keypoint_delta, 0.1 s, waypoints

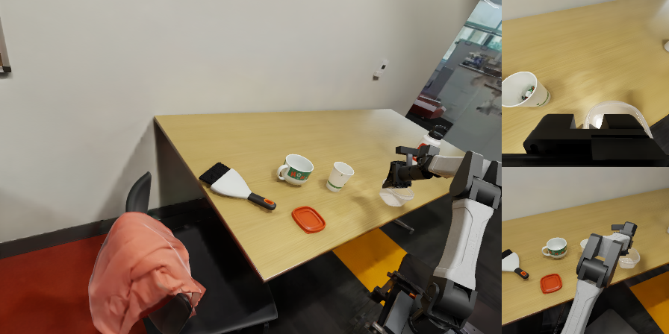R 733 551 894, -10 71 70, 99 -1 15, 10. Camera 656, 16 56 82, 96 -28 0

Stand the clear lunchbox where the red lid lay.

R464497475506500501486501498
